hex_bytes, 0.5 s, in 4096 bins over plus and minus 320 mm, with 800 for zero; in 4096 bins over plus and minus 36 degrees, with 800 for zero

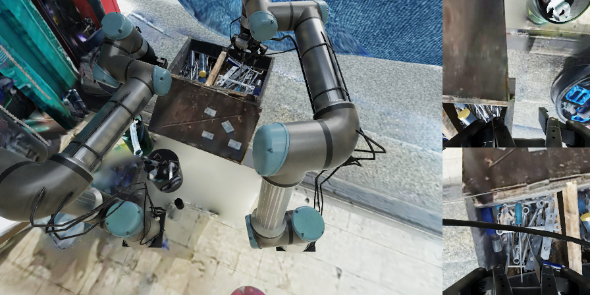R 114 713 769, 3 100 7, -88 -1 48, 45. L -247 731 742, 12 90 42, -96 0 28, 53. Camera 1088, 1 88 47, 100 -1 0

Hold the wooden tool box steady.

8048C185880E8458648967AC7E684E81A80B83A72F
